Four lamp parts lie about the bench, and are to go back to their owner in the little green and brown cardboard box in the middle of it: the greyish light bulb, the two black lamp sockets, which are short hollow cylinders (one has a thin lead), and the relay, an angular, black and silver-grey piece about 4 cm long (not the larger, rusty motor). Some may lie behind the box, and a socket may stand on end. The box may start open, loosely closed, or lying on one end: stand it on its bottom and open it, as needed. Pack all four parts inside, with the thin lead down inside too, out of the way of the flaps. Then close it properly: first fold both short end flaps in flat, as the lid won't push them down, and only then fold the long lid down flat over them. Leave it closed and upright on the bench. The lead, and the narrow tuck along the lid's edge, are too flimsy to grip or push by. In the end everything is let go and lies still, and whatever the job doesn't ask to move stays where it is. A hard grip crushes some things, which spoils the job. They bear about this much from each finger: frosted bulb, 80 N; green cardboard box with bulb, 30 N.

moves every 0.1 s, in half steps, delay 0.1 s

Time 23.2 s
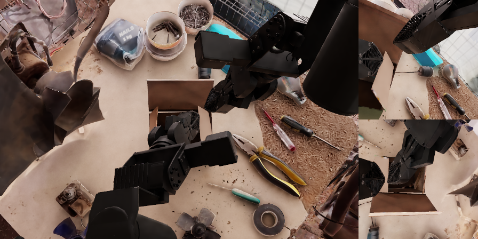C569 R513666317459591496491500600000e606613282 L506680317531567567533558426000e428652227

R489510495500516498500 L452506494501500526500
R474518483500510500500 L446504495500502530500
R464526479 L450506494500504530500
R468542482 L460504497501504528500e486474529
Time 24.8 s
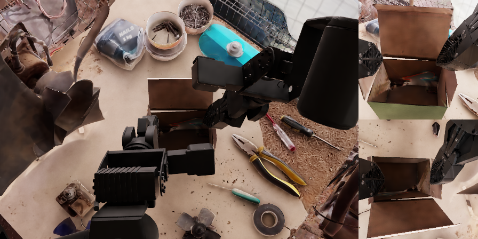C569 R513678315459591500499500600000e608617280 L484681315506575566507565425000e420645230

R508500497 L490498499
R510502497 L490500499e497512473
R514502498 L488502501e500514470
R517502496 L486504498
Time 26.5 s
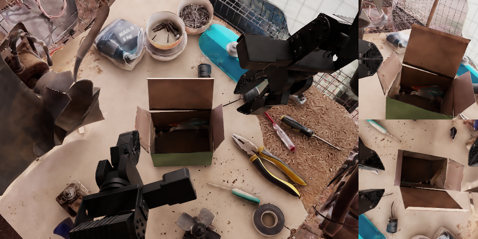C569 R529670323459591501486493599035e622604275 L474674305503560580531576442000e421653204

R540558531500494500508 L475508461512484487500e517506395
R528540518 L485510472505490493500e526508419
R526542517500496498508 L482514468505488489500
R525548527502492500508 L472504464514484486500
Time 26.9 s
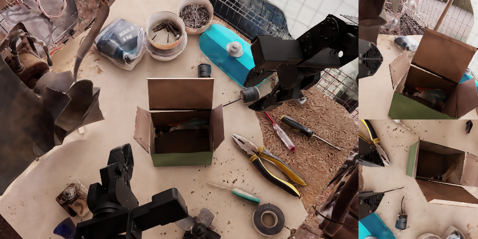C569 R535678330459591501482491598045e624606272 L470675299499553585542577452000e423653187

R531556526500494498506 L471508458512484487500
R525558527502494498505 L461508453514482488500e520462386
R520560531504492500500 L454506446516480484500e524444372
R517550522 L458512450510482487500
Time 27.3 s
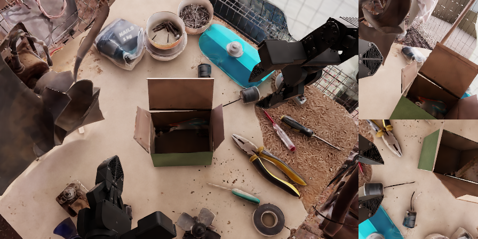C569 R540689336459591501477488597053e623609272 L464675291494542591555577468000e426647167

R516542520500496500500 L454508452507486491500
R509542523502492500500 L450502449509486489500
R513548524502492498500 L440504444511484491500
R507532511 L462506463505490495500
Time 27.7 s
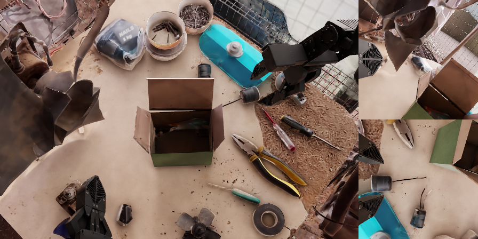C569 R544699343459591501471486595055e620612274 L454674280487532594566574484000e427633149

R502512502 L460508463500492496500
L451494460507492495500e510436453
L441500452506492497500e514430451
L456504462502494498500
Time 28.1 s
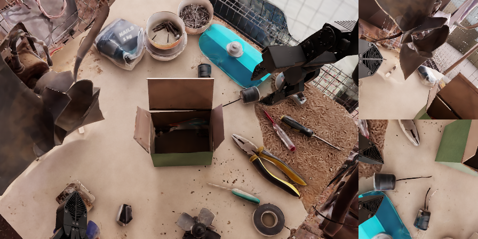C569 R544700343459591501471486595055e619613274 L447673274484530594569572489000e428623141

L463504469500494498500
L467500474502494498500
L469502474502496498500
L474500479
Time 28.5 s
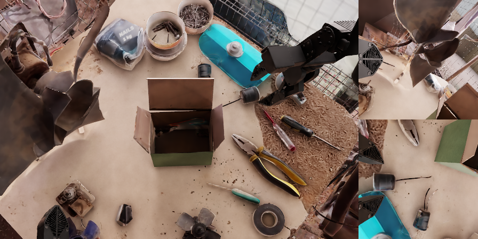C569 R544700343459591501471486595055e619613274 L440673268481528594571570493000e430614136

L478502483500496500500
L482502486
L485502488
L487500488502498498500
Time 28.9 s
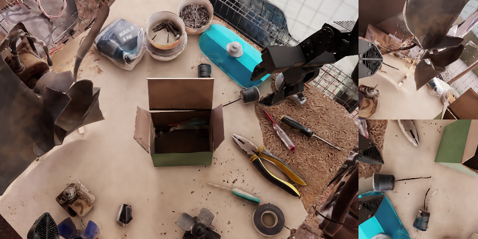C569 R544700343459591500471487595055e619613274 L436673265480527594571570495000e430610134

L487500488
L487502488
L489502493e513496492
L493502495e513500494
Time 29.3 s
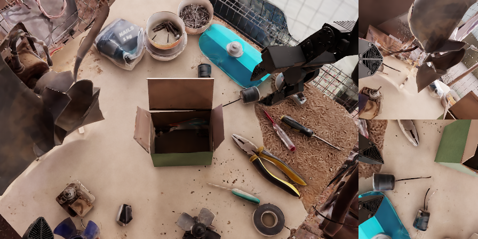C569 R544700343459591500471487595055e619613274 L434673263480526594572569496000e431608134

L496500498
hold
hold
R488526503494498499500
R473554505488498497500
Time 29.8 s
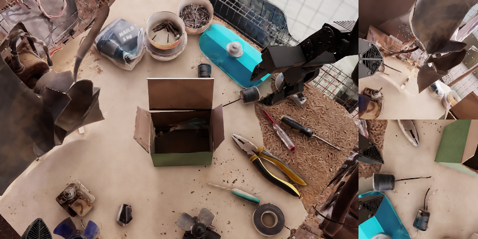C569 R543702344459591499470488595055e616615275 L433673263479526594572569496000e432608133

R471556503490498497500
R482538500
R494528499
R496518498498502500466
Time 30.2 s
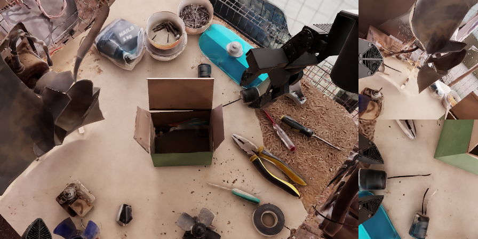C569 R539709344460592495469492595055e610618278 L433673263479526594572569496000e432608133

R498508498498500500466
R500502500500500500475
R502502500500500500486
R502502500500500500486
